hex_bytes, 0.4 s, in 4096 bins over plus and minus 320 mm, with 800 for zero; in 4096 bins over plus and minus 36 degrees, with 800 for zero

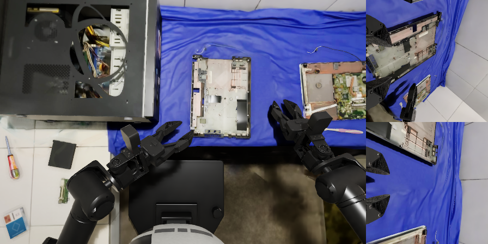R 394 786 141, -11 61 78, 99 0 13, 36. L 28 699 39, 75 38 54, 65 -55 -52, 55. Camera 843, 3 100 8, 100 -3 0

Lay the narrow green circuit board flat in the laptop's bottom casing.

80080080080080080099B7CF73E5E699080B85E647
